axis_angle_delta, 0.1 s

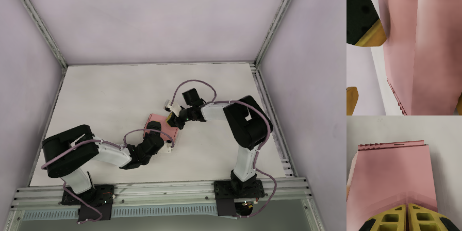R 317 -23 55, 14 75 -65, 94 -31 -16, 0. L 253 36 58, 83 -23 -51, -48 15 -86, 90. Camera -179 -23 900, 53 -3 -85, -4 -100 1

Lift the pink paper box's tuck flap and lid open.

right position: -1.0 0.6 -0.3; rotation: 0.47 0.46 0.75 2.0
left position: -0.7 0.3 0.7; rotation: -0.35 0.19 -0.92 1.5; gripper: 8.2
